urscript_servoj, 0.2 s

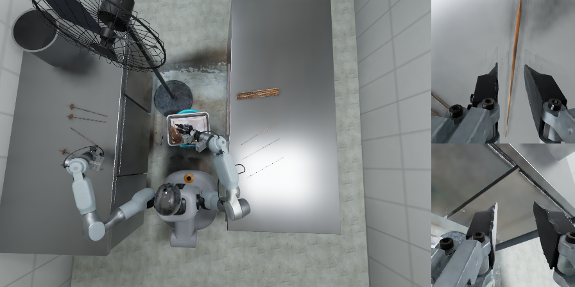R joints -60 -60 48 98 100 24 -44, 463 -8 955, 38 85 -36, 69 0 72, 29. L joints 30 57 -10 -97 -29 -36 68, 334 549 829, 44 25 -86, -82 50 -27, 20. Camera 238 -254 2109, 11 1 -99, 3 -100 0
servoj([-1.0539, -1.0531, 0.8460, 1.7144, 1.7437, 0.4177, -0.7708]) # right
rq_move(175) # right
servoj([0.5152, 0.9889, -0.1792, -1.7014, -0.5031, -0.6351, 1.1786]) # left
rq_move(199) # left

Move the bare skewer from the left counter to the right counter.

rq_move(173) # right
servoj([0.5143, 0.9464, -0.1907, -1.6977, -0.4717, -0.6089, 1.1930]) # left
rq_move(205) # left
